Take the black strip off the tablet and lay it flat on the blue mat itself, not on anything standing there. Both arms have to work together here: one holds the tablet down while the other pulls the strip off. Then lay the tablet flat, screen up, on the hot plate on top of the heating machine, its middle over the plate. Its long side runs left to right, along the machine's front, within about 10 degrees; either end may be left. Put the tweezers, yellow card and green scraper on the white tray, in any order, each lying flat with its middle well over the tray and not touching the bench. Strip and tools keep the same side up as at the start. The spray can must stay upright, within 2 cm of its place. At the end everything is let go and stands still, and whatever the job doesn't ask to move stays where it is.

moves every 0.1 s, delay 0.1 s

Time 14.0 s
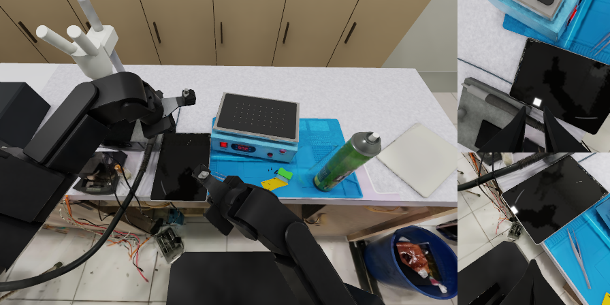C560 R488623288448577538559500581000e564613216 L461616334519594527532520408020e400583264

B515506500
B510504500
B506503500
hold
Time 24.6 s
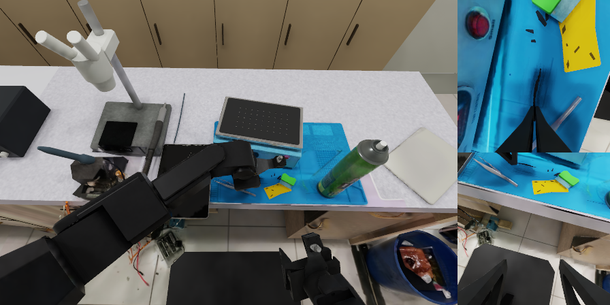C560 R537634262483572568597498526059e603586183 L515645308519597513513511401002e434595269

R499493500 L496504505
R499494500 L497503505
R499494500 L498503504
R499496499 L498503503
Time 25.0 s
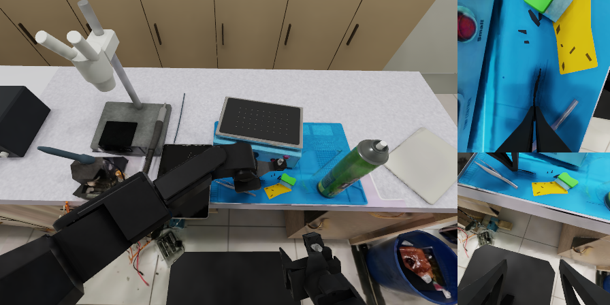C560 R537633263483571568597499525059e603586183 L514645309518598513513510401002e434595270

R499498499 L498502503
L499502502
hold
hold
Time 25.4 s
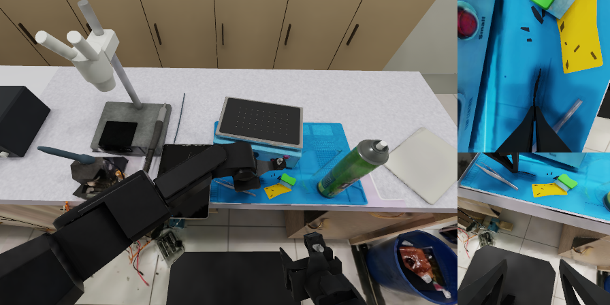C560 R537633263483571568597499525059e603585183 L514646310517598513513511401002e434594270

hold
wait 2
L501500500501500500514
L501500500501500500514
L500500500500500500511
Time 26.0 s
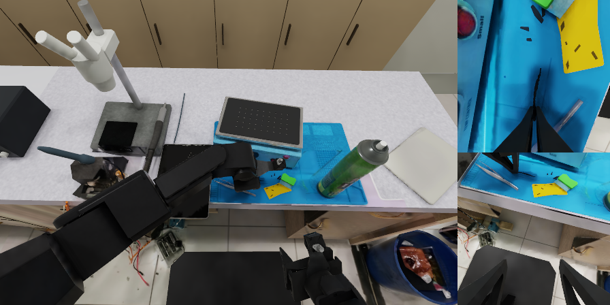C560 R537633263483571568597499525059e603585183 L514646310517598513513511401014e434594271

hold
hold
hold
L500487500
L499474499501500500500
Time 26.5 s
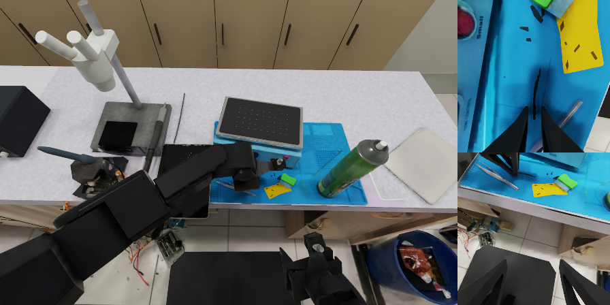C560 R537633263483571568597499525059e603585183 L513646309514598512513510401014e433594270

L492468487511500500500
L480470478521498502500
L471485456524499503508e461509458
L473495445525501504508e463510450
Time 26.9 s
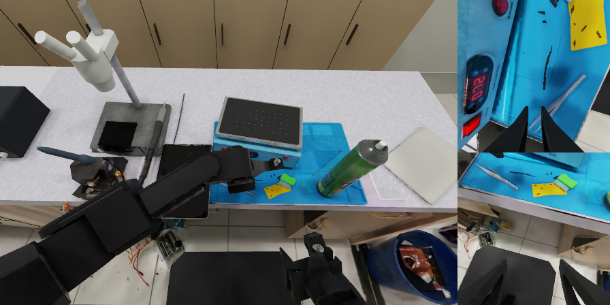C560 R537633263483571568597499525059e603585183 L504637306507592539517537409017e426596262

L473496445525502504509
L475496446523500503505
L472499448523499505507
L471501449523499505505e478501436
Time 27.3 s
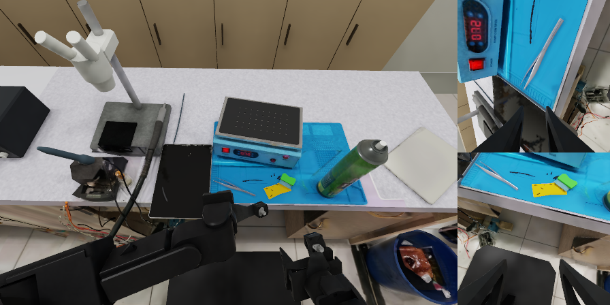C560 R537633263483571568597499525059e603585183 L491634290497568574514573433027e415598241

L471508455522499505506e482499438
L468517460521497506500
L466526476523497509500
L467533481522497510500
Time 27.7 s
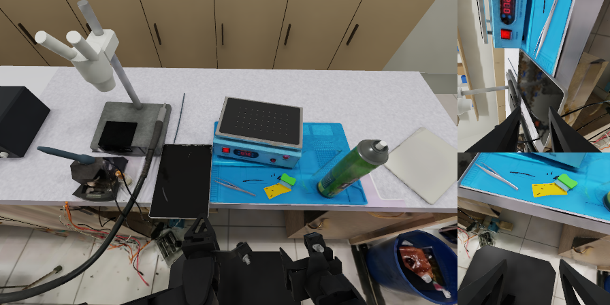C560 R537633263483571568597499525059e603585183 L481633278491533594512594468032e410598222

L472537487519497511500e512506471
L476538493516496510500e520509474
L482530498512495506500
L486526500509496506500
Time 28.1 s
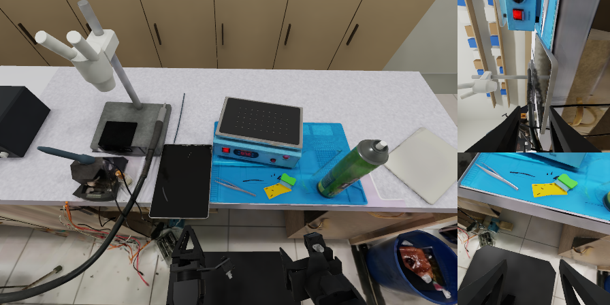C560 R537633263483571568597499525059e603585183 L472643274487506599504600495032e413600215

L490515501505498504500e511505493
L496509504e508503493
L499502500
L502501496
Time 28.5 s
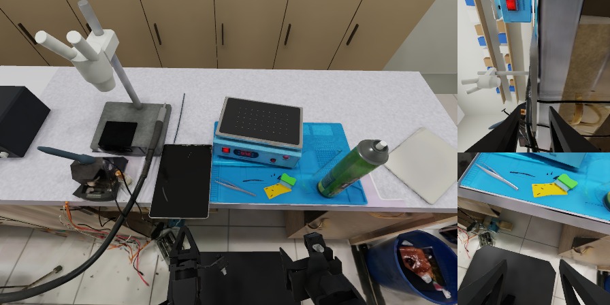C560 R537633263483571568597499525059e603585183 L469647276485500599499600500032e417601214

L502500497
L502500498
L502500498
hold
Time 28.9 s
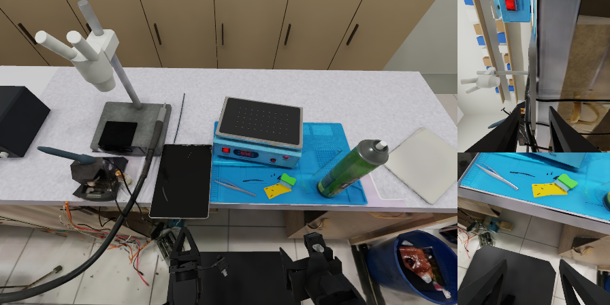C560 R537633263483571568597499525059e603585183 L470647275485501599500600499032e417601214

hold
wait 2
L499500508
L499500517500499500500
L496500526
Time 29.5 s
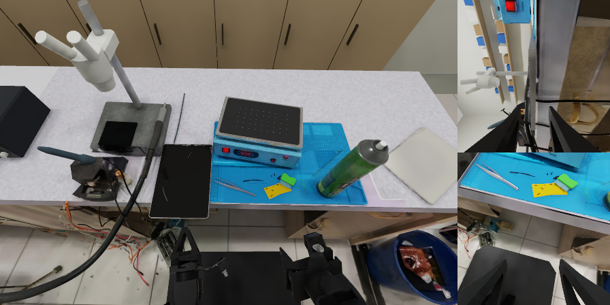C560 R537633263483571568597499525059e603585183 L469648276485502599500600498032e417602214

L496498534e504503510
L495497530e504502507
L494500521500497500500
L497501512500499501468
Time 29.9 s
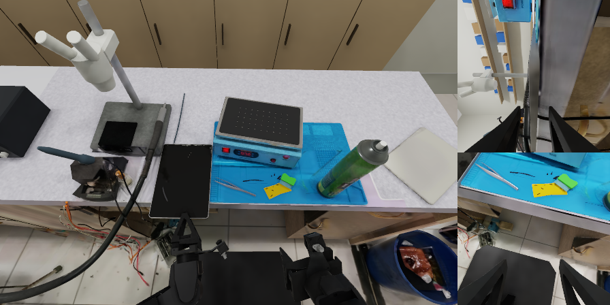C560 R537633263483571568597499525059e603585183 L469647285484501599501600499032e418602216

L497500508501499501468
L498501505500499500482
L498502504500500500493
L498501503500499500493
